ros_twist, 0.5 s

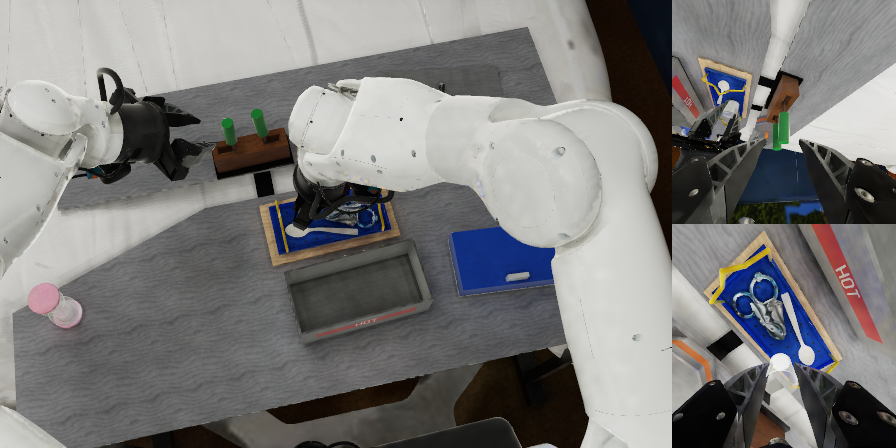R 479 16 203, 10 13 -99, -81 58 -1, 33. L 562 147 313, 29 -65 -70, 92 40 0, 42. Camera 72 65 1143, 35 -8 -93, -22 -98 0

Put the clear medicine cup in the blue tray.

right_twist: {linear: {x: -0.003, y: 0.004, z: -0.050}, angular: {x: 0.01, y: 0.00, z: 0.00}}
right_gripper: {position: 0.022}
left_twist: {linear: {x: 0.000, y: 0.000, z: 0.000}, angular: {x: 0.00, y: 0.00, z: 0.00}}
left_gripper: {position: 0.042}
